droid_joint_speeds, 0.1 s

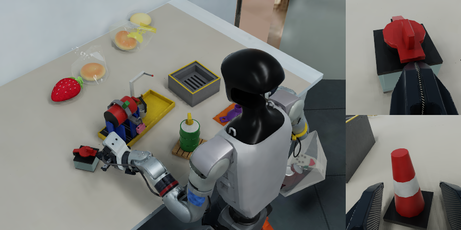R joints -3 -29 -38 25 26 0 50, 293 -365 28, 99 10 -13, 8 -99 -15, 50. L joints -10 13 9 -20 -24 40 28, 351 261 53, 89 33 -32, 35 -94 1, 0. Camera -424 649 1089, 52 -47 -72, -67 -74 0

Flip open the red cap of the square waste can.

[0.50, 0.04, -0.17, -0.61, 0.24, 0.25, 0.04, 0.39, -0.03, 0.01, 0.01, -0.01, -0.01, 0.03, 0.01, 1.00]
